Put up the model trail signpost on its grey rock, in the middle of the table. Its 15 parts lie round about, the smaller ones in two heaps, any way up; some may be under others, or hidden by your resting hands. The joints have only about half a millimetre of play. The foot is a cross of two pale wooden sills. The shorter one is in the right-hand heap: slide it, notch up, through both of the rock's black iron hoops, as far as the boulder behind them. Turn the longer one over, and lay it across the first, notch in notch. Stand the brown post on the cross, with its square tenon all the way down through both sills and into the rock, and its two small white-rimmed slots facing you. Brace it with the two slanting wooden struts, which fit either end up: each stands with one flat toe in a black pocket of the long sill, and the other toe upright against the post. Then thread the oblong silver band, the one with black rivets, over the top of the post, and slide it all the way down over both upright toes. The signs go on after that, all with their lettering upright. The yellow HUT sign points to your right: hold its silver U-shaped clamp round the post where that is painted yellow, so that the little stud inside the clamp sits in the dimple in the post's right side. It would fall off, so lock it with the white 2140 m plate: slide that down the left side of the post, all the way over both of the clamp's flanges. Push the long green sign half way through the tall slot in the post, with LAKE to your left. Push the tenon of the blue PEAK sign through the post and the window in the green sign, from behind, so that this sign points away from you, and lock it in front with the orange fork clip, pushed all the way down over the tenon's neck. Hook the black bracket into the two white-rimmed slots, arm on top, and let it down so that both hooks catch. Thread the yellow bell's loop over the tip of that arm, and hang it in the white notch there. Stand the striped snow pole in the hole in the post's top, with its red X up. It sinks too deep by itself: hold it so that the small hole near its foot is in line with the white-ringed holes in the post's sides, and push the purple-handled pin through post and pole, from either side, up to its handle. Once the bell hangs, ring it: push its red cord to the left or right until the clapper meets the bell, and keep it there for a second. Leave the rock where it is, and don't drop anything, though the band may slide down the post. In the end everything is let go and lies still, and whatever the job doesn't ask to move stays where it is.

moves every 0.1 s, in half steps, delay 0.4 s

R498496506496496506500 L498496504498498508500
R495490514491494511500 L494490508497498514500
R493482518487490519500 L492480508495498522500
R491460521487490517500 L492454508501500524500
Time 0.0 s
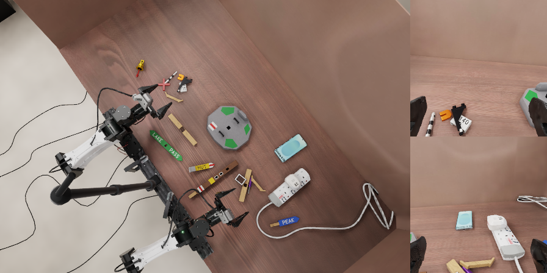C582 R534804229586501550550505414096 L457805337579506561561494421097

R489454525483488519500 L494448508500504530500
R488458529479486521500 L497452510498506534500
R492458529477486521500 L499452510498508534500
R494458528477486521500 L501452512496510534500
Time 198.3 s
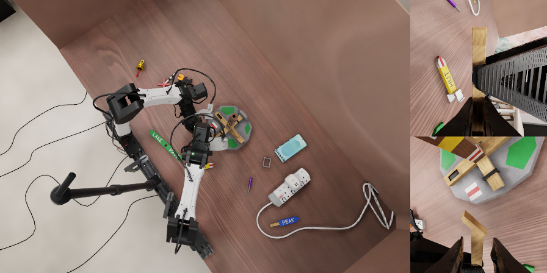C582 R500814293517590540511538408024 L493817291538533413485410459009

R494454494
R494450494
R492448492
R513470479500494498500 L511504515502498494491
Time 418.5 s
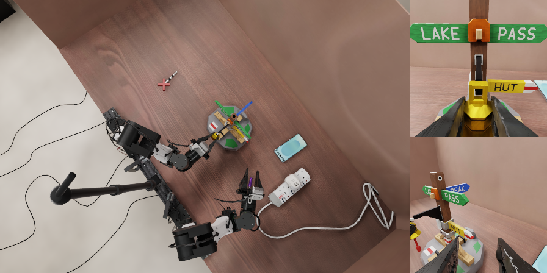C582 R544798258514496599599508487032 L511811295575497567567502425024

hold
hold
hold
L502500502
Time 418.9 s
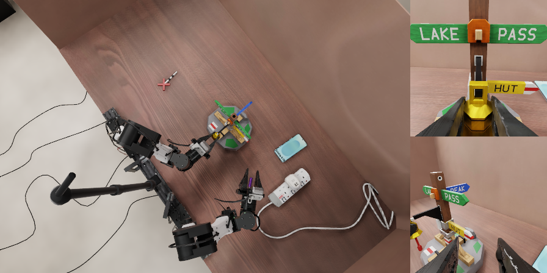C582 R544798258514496599599508487032 L511811296575497567567502425024

hold
L502500504
L504500504
L504500504
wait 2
L502500502
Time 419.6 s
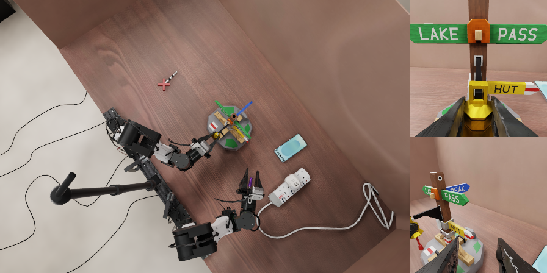C582 R544798258514496599599508487032 L512811296575497567567502425024

hold
hold
hold
hold
hold
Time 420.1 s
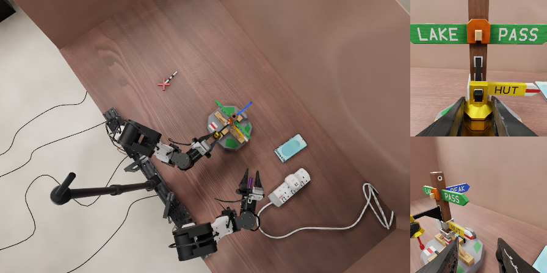C582 R544798258514496599599508487032 L512811297575497567567502425024

hold
L500500496
L500500494498500500490
L500502494
L498500496
L498498498
hold
L498500498
hold
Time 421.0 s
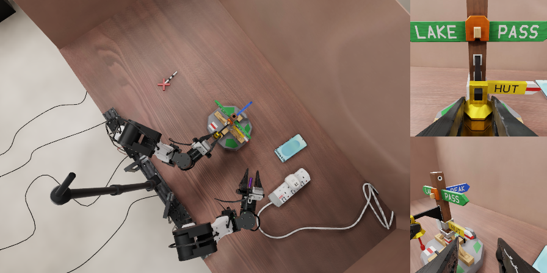C582 R544798258514496599599508487032 L513812297575498566567502425024

L498502500
L498502500
hold
hold
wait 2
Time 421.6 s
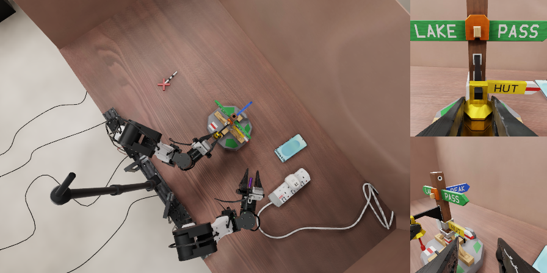C582 R544798258514496599599508487032 L513812297575498566567502425024

L498500498500500498524
L498500500500500498524
L498502500500500502516
hold
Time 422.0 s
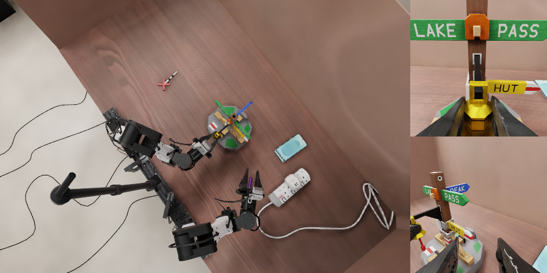C582 R544798258514496599599508487032 L513813297575498566567502425024

hold
hold
hold
hold
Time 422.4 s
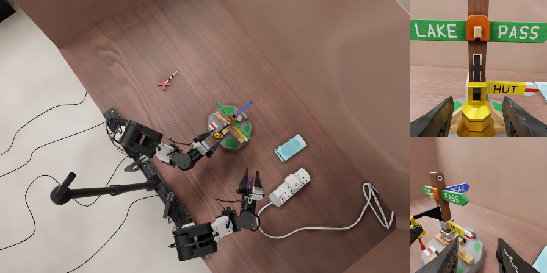C582 R544798258514496599599508487032 L513813297575498566567501425047

hold
L498496500
L498496500
L498496500
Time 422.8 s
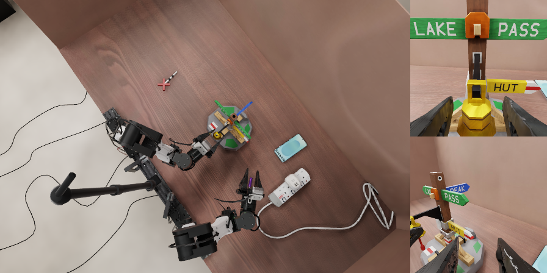C582 R544798258514496599599508487032 L513813297575498567567501425047

L498496500
L498496500
hold
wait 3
R513506511498502504508 L490494495500502500500
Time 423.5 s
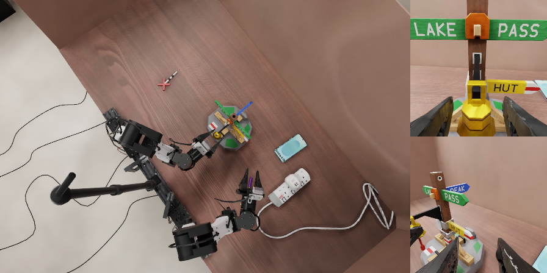C582 R544798258514496599599508487032 L513813297575498567567501425047

R523512525494504508508 L479488489500502498500
R552520529489514511500 L475490481
R574522534484520507500 L473500479
R563512523488518497500 L479504489
R565520520484520495500 L473506485
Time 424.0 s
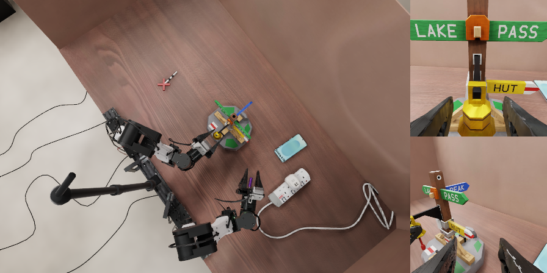C582 R545799259514498599598512486038 L512812296575498566566501425047

R569534524476522501500 L467506478
R561528523480518499500 L471506478
R559530519474518495500 L480478503500498498500
R559542519468518500500 L487450527495498490500
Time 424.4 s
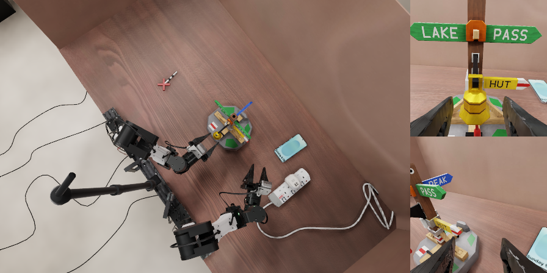C582 R552804262521508598595521478040 L509811292576498565565499424047

R553546517464514498500 L490422529493502482500
R549542513464512494500 L491416525493506480500
R541532510469508492500 L495432518497510484500
R535528510469506492500 L499436524501510490490
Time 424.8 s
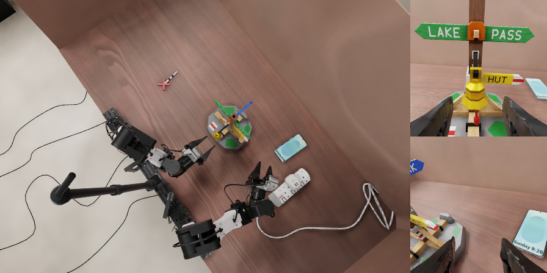C582 R559811265528523593591525466040 L504809289576497565565497424047

R529530508470504496500 L502438532508510494490
R524530507470502496500 L502432538510510491495
R522528505470500496500 L507436546514506497500
R518526503470498496500 L513442549520504505500
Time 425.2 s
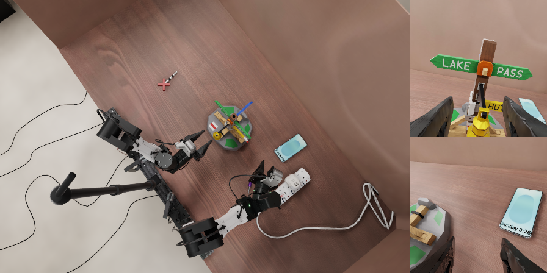C582 R564819266532542585587523456040 L502795293576492565563485424045

R516524503472496496500 L517442553523502509500
R514516505478496493500 L518450539518502505500
R512516503478494493500 L514450543518502507500
R508518502476494497500 L509448556523500513500
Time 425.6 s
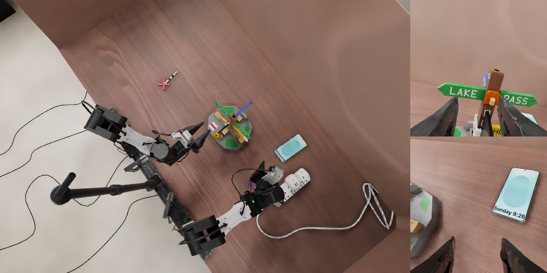C582 R565826265531557576585519451040 L501784301576487564562484423038

R506520500472492498500 L502442570525496515500
R508514504480492495500 L505444550518500507500
R508512502478492495500 L503452546519502509500
R502514498474490499500 L497456554521500515500
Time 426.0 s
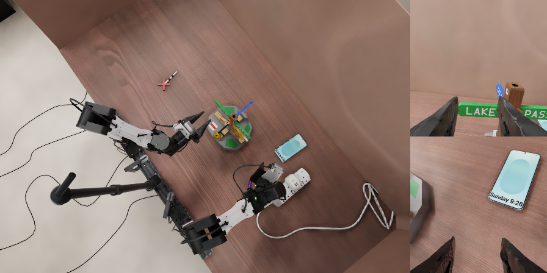C582 R565830264529568568585514450040 L501780310575488565565496424038

R500516496472488500500 L488450569523498517500
R508508502482490495500 L494452544519502509500
R504510498478488495500 L499462546515502515500
R496514492472486502500 L499476556516500527500
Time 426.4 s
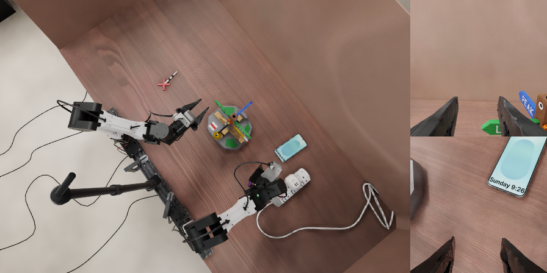C582 R563833262525577558586510450040 L498775321573489567568508427038

R496512494474486499500 L497474556513500523500
R500508492474484497500 L517486547507504520500
R495506488470484500500 L536512540501506526500
R495506490472484500500 L544528538499504526500
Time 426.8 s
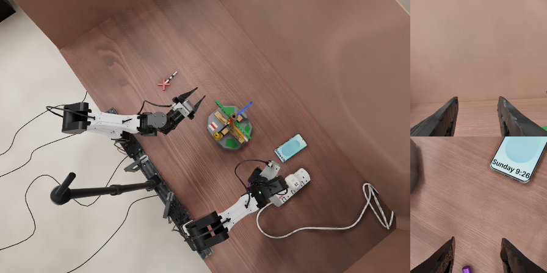C582 R561835259520585548588506452040 L495774331571494570569522431038

R495504488472482500500 L544540544496504528500
R493502484470480502500 L539542552492502531500
R495502486474480501500 L535532550491500527500
R497500488474480501500 L531532550487500525500
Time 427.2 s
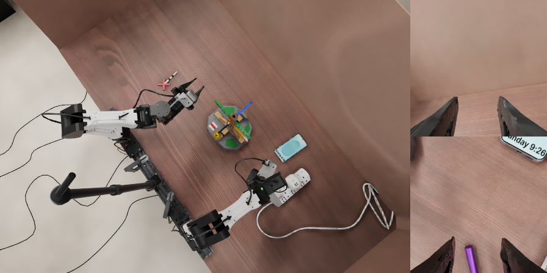C582 R557837256513593535590503457040 L494776340570504571566533433038

R493500484474480501500 L527540555483500525500
R497498490478482501500 L525532551485498519500
R500502492482482501500 L521536551481498517500
R502504494482482501500 L515544553477498519500
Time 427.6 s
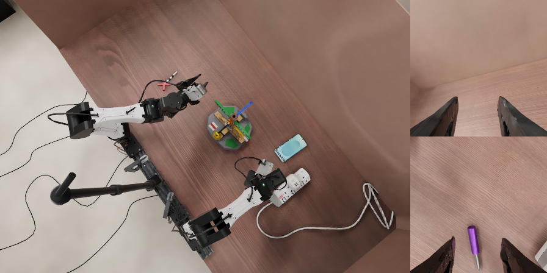C582 R554837252507597522593501464040 L498786348566522572560542432038

R500506496486486501500 L515534547481498513500
R502516498488486501500 L511538545479496513500
R500526496488486501500 L505544548475496517500
R500526498488488503500 L506534544481496511500
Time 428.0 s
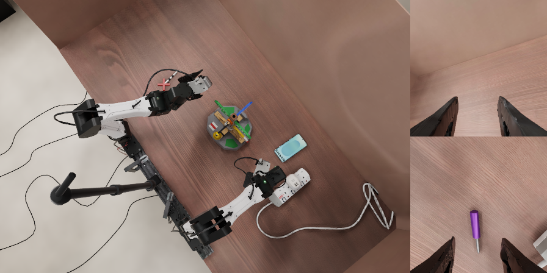C582 R551837248503599510595500470040 L498794355558539571555546430038

R498520500492490502500 L502538544479494511500
R498514502494492502500 L495546546473492516500
R498510504496494502500 L498536542479494511500
R498510506498494502500 L494540542476492509500
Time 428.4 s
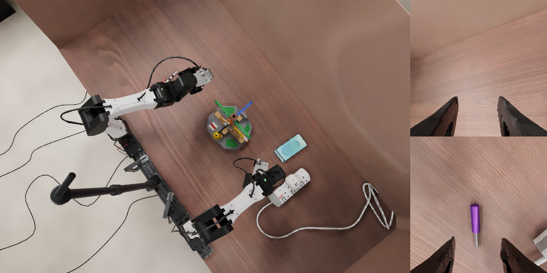C582 R551838246502600504597499475040 L495803362549555568552544427038

R498510506498496502500 L486546541471490512500
R500508504 L475556547465486516500
R502504504 L471560546463484514500
R502500504 L470556540461484512500
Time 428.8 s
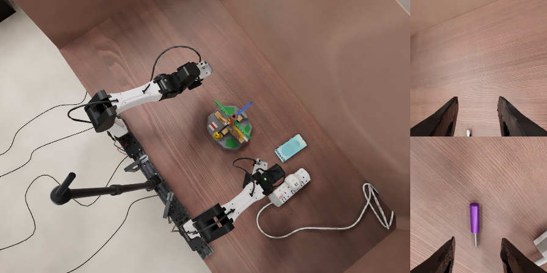C582 R551839246502600502597499477040 L492810367539568562551541424038

R504496504 L470552536461484510500
R504496504 L468548532460482508500
R504496504 L466548530460480508500
L463546524460480506500
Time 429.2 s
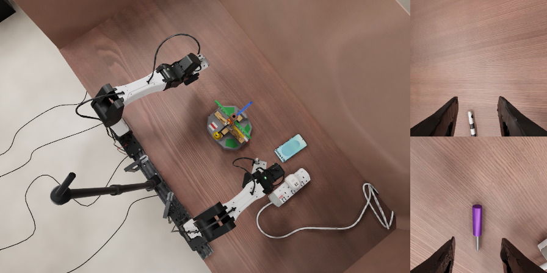C582 R550841246500600501598500478040 L484820372523583551552533421038

L465546522460478504500
L467540516462478504500
L473536516464480502500
L489526513476486497500
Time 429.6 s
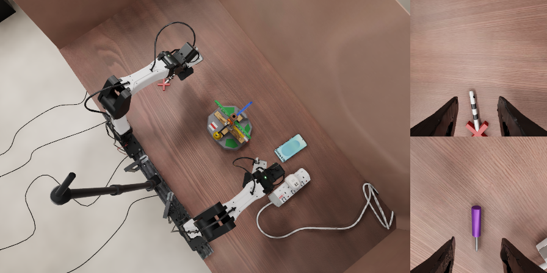C582 R551840247501600502598499478040 L474827375509594533558522421038

L495526514482488497500
L495528510482490497500
L495528512484490499500
L495530512486490499500
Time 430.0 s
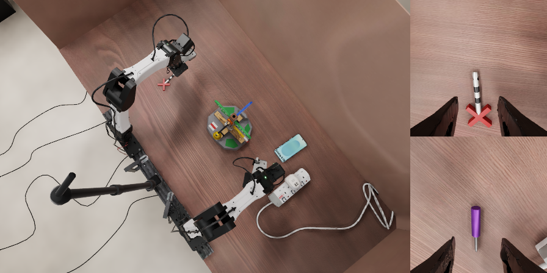C582 R551840247501600502598499478040 L466832375500599514565511425038

L501528512490492497500
L501528512492494496500
L501530510490494499500
L496534508490494499500
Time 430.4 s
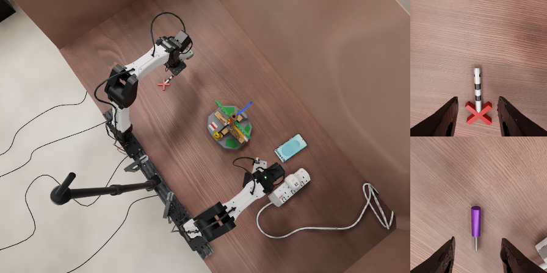C582 R551840247501600502598499478040 L464835375499600507569506427038

L498534508490494499500
L498528508492494498500
L500524506492496498500
L502524506494496498500
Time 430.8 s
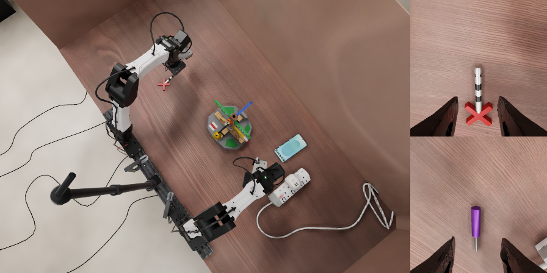C582 R551840247501600502598499478040 L463837376498600504570504429038

L502522508494496498500
L500522508494496498500
L502518508
L504506508
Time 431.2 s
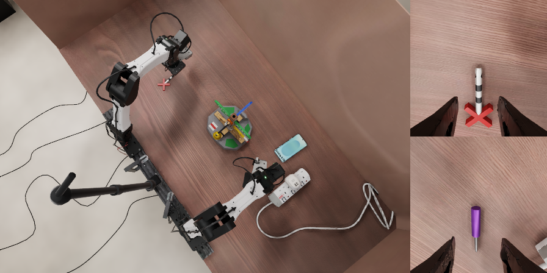C582 R551840247501600502598499478040 L462838376498600503571503429038

L508498508
L506496506
L504496506
hold
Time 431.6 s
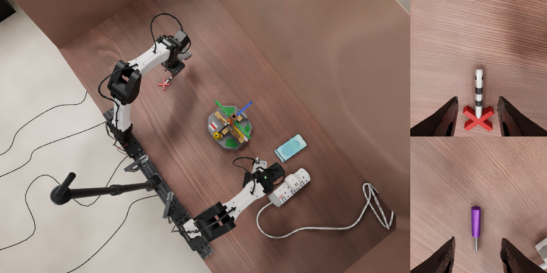C582 R551840247501600502598499478040 L462841375498600499572501430038

hold
hold
hold
R502512496
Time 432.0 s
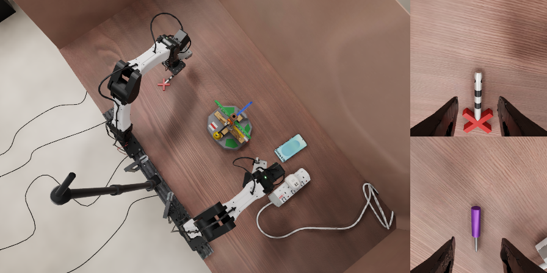C582 R551840247501600502598499478040 L463841376499600500572501431038

R504524492
R501532488
R497538484
R487542485
R485540487498498506500
R485532489
R487530489
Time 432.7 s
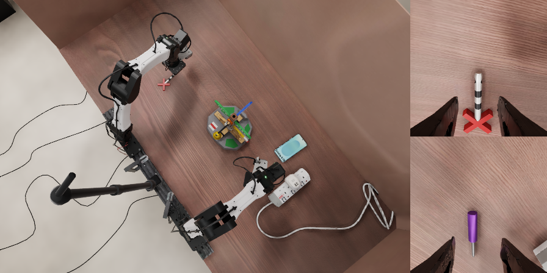C582 R552842248502600503598498478040 L463841376499600500572501431038

R489530489
R489528489
R487528489
R487528489
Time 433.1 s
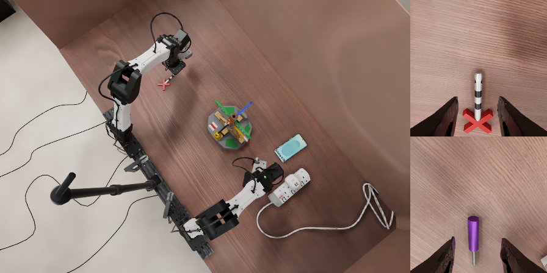C582 R551846247502600502598499479040 L463841376499600500572501431038

R487528489
R487526487
R487522487
R489518487
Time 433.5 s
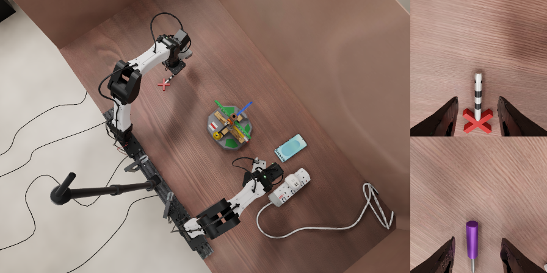C582 R552848248502600502598499479040 L463841376499600500572501431038

R489516489
R489516489
R489514489
R489514489
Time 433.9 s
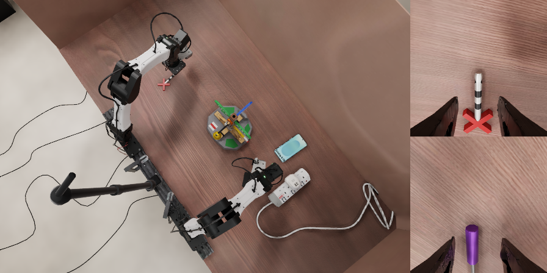C582 R551850247502600502598499479040 L463841376499600500572501431038

R490510493
R494506494
R498502498
hold
hold
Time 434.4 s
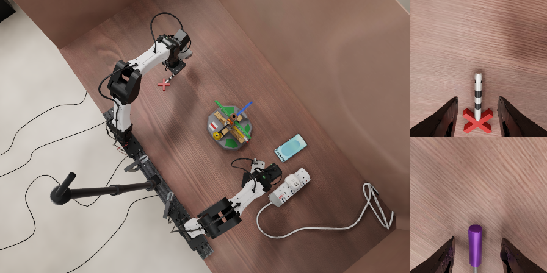C582 R550851247501600501598500479040 L463841376499600500572501431038

hold
hold
hold
hold
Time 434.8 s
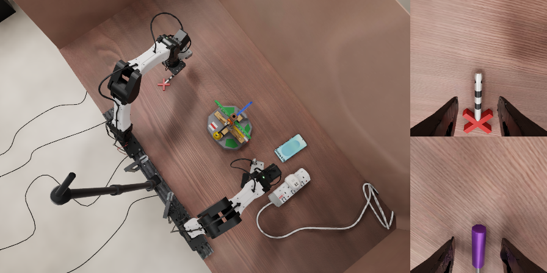C582 R550852246500600501598500480040 L463841376499600500572501431038

R500500500500500498466
R500500500500500498466
R500500498498500500485
R502500496
R502500496
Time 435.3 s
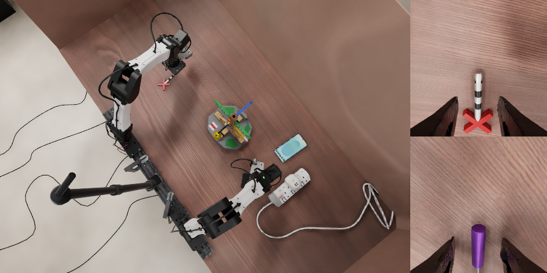C582 R550852246500600502598501479031 L463841376499600500572501431038

R502500496
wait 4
R511472511504498492490
R522446527509498487490
R514432527509496487490
R508420530509494489490
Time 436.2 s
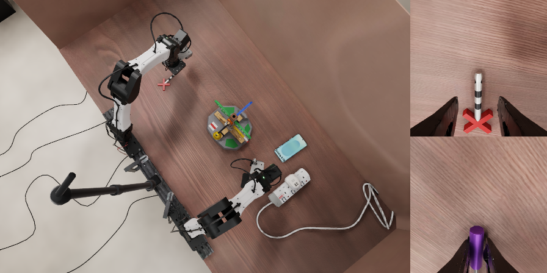C582 R550852247499600503598501479011 L463841376499600500572501431038

R488404533512488491490
R474394538512484493490
R454406537510476495490
R442424535510472497490
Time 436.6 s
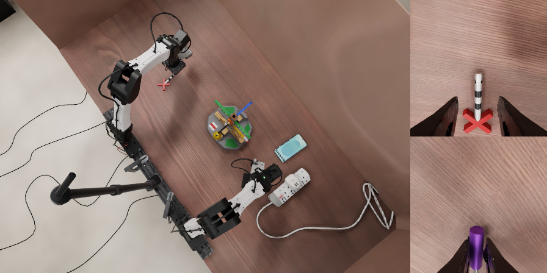C582 R550849246500600501598500479011 L463841376499600500572501431038

R428442530506468504490
R445458523506476504490
R437470522504472506490
R423474520502466508490
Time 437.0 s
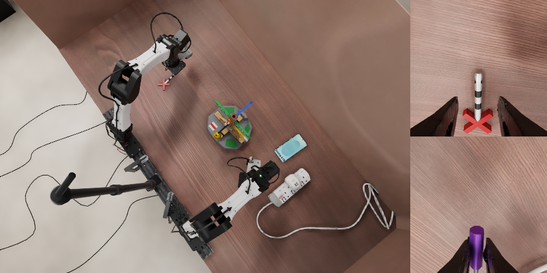C582 R544838247499600499599501487011 L463841376499600500572501431038

R427476520502468508490
R425476516502466508490
R418480509501464510490
R430482508500470508490
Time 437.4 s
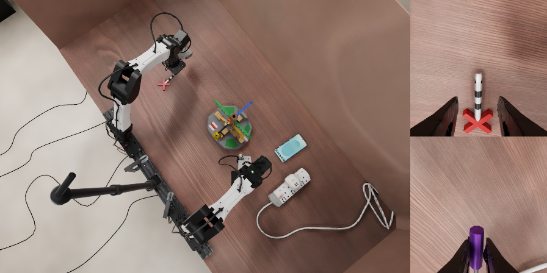C582 R535834249496600497600504500011 L463841376499600500572501431038

R428480508500466508490
R420480504501462510490
R432482504500468508490
R437494520502470504490
